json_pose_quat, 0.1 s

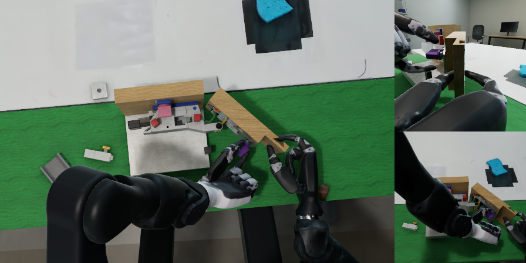R 421 -139 93, 65 76 4, 76 -65 1, 14, tips 6 100 171, 8 133 184, -6 94 121, -25 98 124, -43 98 120. L 409 -72 118, 85 -50 -16, -33 -27 -90, 43, tips 5 111 164, 5 176 168, 14 113 108, 34 116 106, 51 119 104. Camera 306 23 1218, 13 -1 -99, -5 -100 0
{"right": {"position": [0.421, -0.139, 0.093], "rotation": [0.300, -0.628, -0.295, -0.655], "gripper": 0.014, "thumb": [0.006, 0.100, 0.171], "index": [0.008, 0.133, 0.184], "middle": [-0.006, 0.094, 0.121], "ring": [-0.025, 0.098, 0.124], "little": [-0.043, 0.098, 0.120]}, "left": {"position": [0.409, -0.072, 0.118], "rotation": [0.199, -0.508, 0.569, -0.616], "gripper": 0.043, "thumb": [0.005, 0.111, 0.164], "index": [0.005, 0.176, 0.168], "middle": [0.014, 0.113, 0.108], "ring": [0.034, 0.116, 0.106], "little": [0.051, 0.119, 0.104]}}

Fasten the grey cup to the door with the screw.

{"right": {"gripper": 0.000}, "left": {"position": [0.410, -0.071, 0.117], "rotation": [0.135, -0.557, 0.539, -0.618], "gripper": 0.050, "thumb": [0.005, 0.112, 0.164]}}
